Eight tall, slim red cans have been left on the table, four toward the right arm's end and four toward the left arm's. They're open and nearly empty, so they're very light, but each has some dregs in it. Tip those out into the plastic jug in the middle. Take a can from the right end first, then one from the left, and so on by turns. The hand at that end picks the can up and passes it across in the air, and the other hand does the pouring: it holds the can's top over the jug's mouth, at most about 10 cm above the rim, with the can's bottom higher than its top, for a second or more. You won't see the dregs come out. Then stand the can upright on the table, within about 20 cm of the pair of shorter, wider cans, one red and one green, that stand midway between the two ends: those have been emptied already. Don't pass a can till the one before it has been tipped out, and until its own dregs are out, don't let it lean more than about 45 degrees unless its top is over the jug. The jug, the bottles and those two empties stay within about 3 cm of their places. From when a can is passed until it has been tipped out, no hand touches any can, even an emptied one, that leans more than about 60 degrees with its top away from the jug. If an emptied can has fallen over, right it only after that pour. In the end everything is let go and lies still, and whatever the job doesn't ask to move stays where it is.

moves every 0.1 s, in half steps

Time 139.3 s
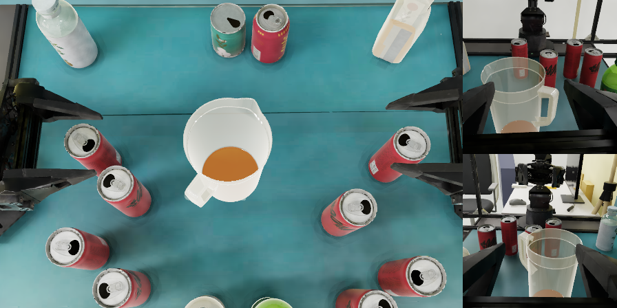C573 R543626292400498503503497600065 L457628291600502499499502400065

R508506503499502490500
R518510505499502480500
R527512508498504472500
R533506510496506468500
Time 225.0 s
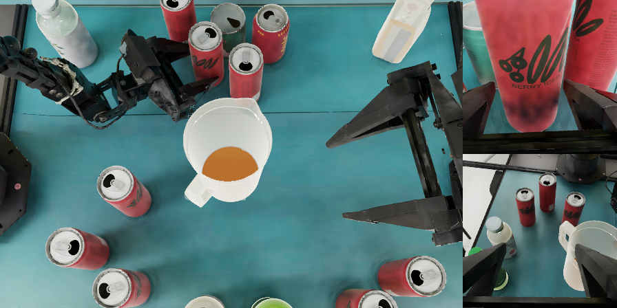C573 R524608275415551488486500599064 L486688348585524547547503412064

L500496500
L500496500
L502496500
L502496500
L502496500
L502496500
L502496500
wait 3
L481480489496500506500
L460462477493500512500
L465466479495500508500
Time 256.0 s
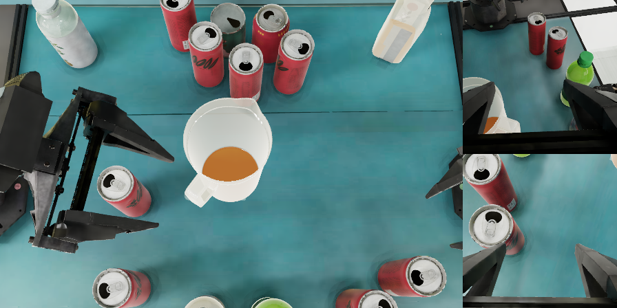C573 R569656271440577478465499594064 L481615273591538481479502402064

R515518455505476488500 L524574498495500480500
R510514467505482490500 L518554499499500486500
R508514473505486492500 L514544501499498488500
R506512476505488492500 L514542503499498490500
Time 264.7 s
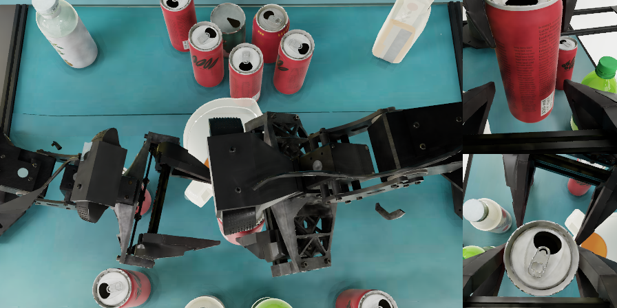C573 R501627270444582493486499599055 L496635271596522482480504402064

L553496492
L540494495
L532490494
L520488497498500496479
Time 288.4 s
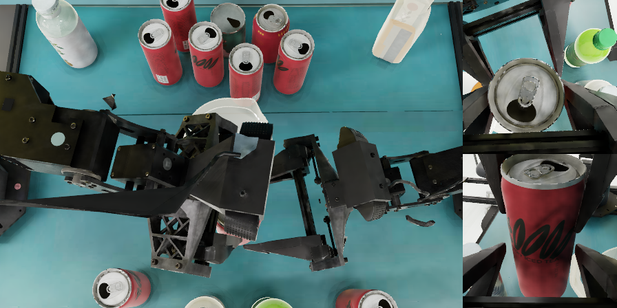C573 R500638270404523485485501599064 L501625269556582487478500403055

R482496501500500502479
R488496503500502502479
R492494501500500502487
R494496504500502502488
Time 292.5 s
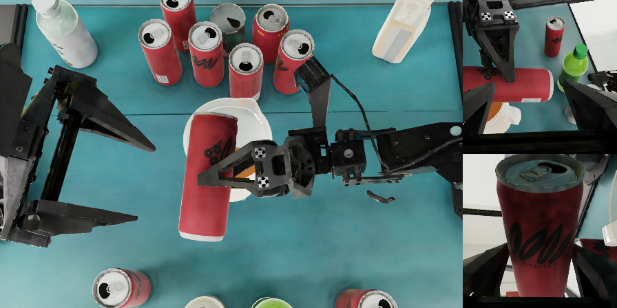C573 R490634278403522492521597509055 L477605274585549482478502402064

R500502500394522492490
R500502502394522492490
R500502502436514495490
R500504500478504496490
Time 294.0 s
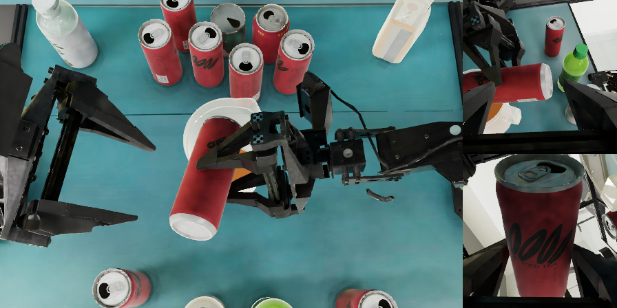C573 R490633278403522492524592470055 L477605274585549482478502402064

R500500500606478510490
R500498498616474510490
R500500498620474511490
R500500498620474509490
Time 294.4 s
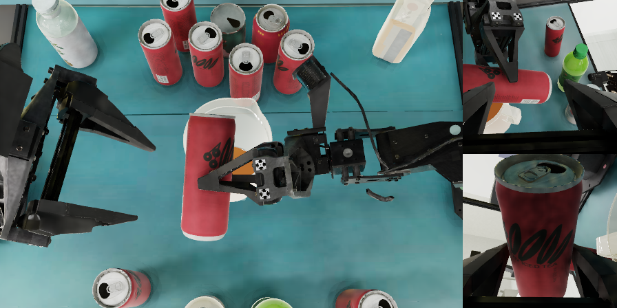C573 R490635279403523493517588545055 L477605274585549482478502402064

R515486521588486506490
R529472542554498504490
R529466540526504504490
R539474547524506502490
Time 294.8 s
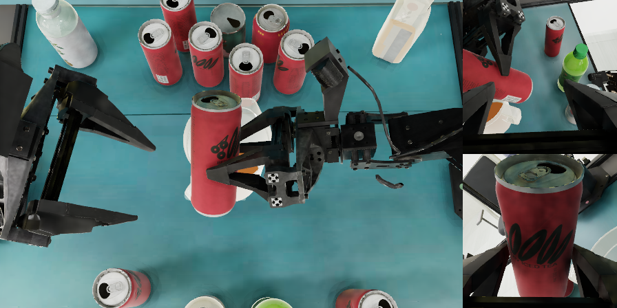C573 R493632285403522498514566574055 L477605274585549482478502402064

R546480553530506500490
R539486545522506500490
R541490549524508500490
R546498555530508498490
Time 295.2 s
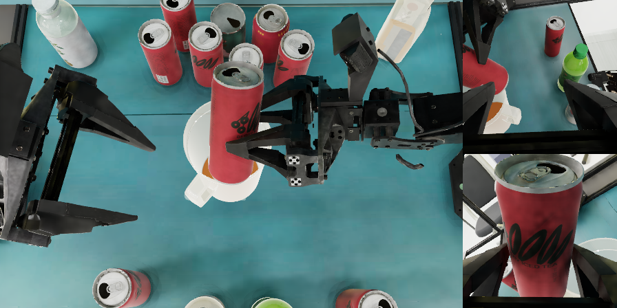C573 R499629295403522506517552584055 L477605274585549482478502402064

R539500543522506498490
R541502549522508498490
R544504553530508496490
R535506541522506496490
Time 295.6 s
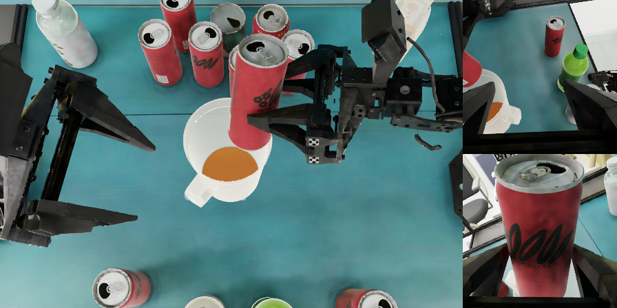C573 R505629304403521514521536591055 L477605274585549482478502402064

R539508547522508496490
R544512553529510492490
R537510543521508493490
R537518545521510491490
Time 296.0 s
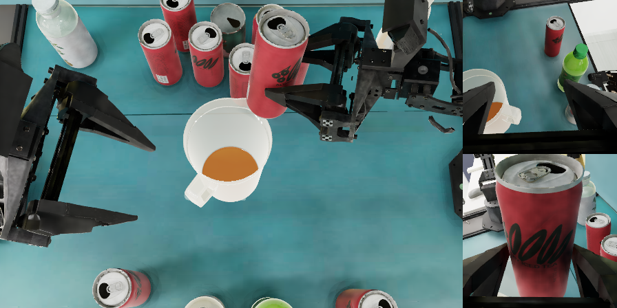C573 R511629313405522522527519594055 L477605274585549482478502402064

R543526549527510490490
R535524541519508491490
R528544532511508493490
R522566522509504493490
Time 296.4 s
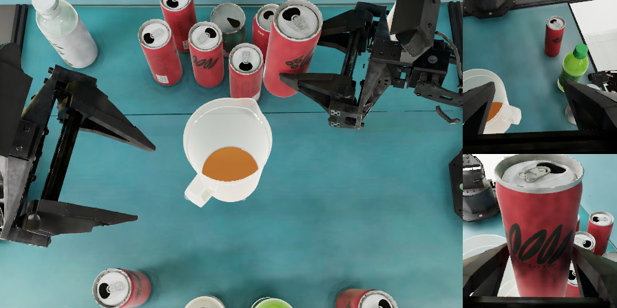C573 R516633320407523529531505595055 L477605274585549482478502402064

R521582520509504493490
R515592517504504494490
R510596507
R508600501
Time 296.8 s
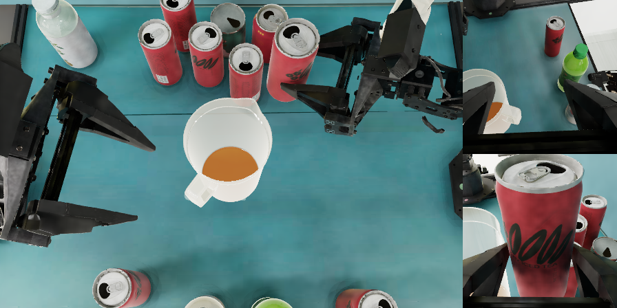C573 R517647323408523532533500595055 L477605274585549482478502402064

R508600499
R508600499
R508600499
R510598499
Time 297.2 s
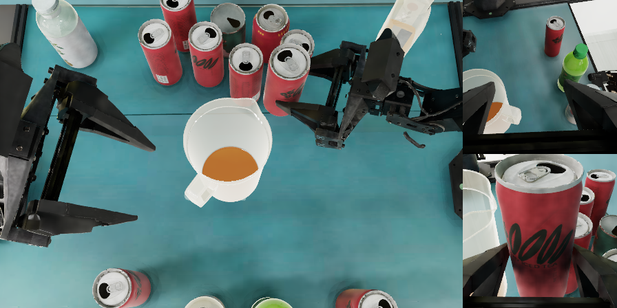C573 R517662323408523531532500595055 L477605274585549482478502402064

R510598499
R512592497
R512566497
R514556497
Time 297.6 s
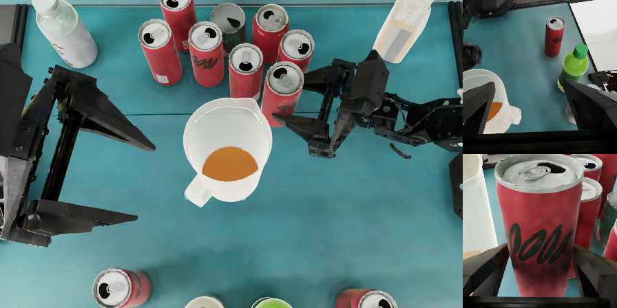C573 R517674324408523532532500595055 L477605274585549482478502402064

R514554495
R514552495
R514544495
R514536495
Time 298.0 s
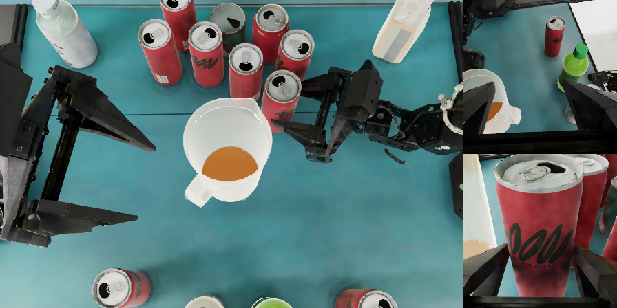C573 R517681324408523532533500595055 L477605274585549482478502402064

R512532495
R512526495
R512526495
R510522497
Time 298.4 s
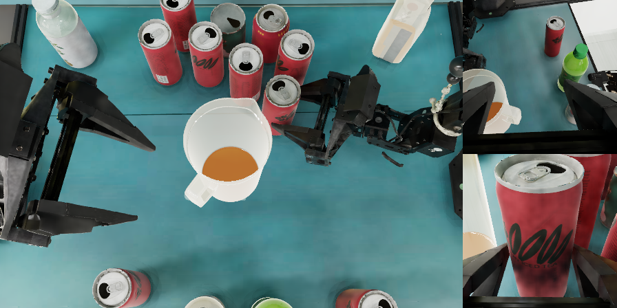C573 R517685324408523532533501595055 L477605274585549482478502402064

R510522497
R508516497
R508510497
R508508497
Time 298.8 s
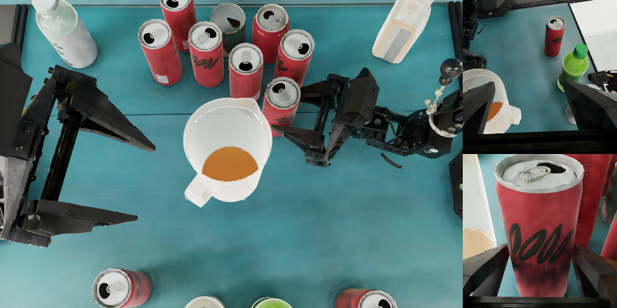C573 R517687323408523532533501595055 L477605274585549482478502402064

R508506497
R508506497
R508506497
R508506497
R508506497
R506506496498500498514
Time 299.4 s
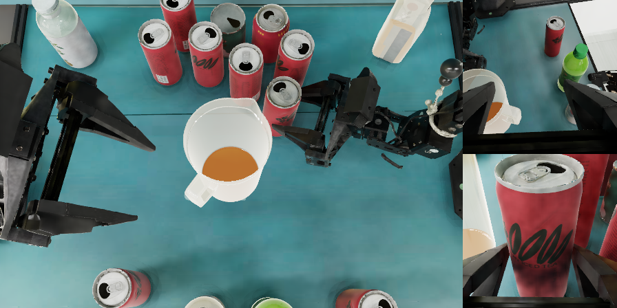C573 R518687324408523532533501594055 L477605274585549482478502402064

R504506496500498496510
R504504496500498498508
hold
hold
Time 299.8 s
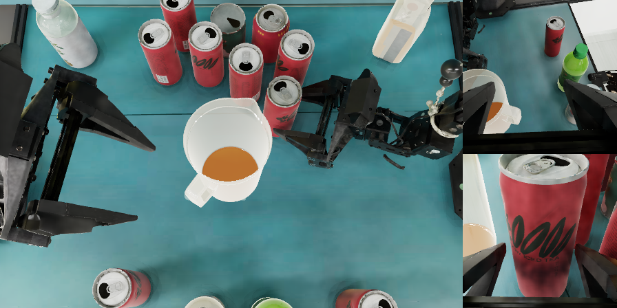C573 R518688323408525532533501594064 L477605274585549482478502402064

hold
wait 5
R523482494498502494500
R545466487495502488500
R537462487497500490500
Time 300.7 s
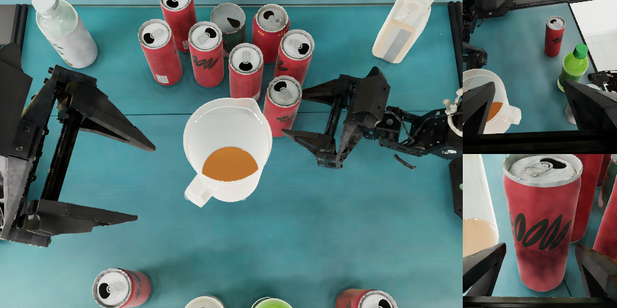C573 R523685322410529532533501594064 L477605274585549482478502402064

R536458475497496490500
R539456461495492486500
R544448449495490482500
R529462458497490488500
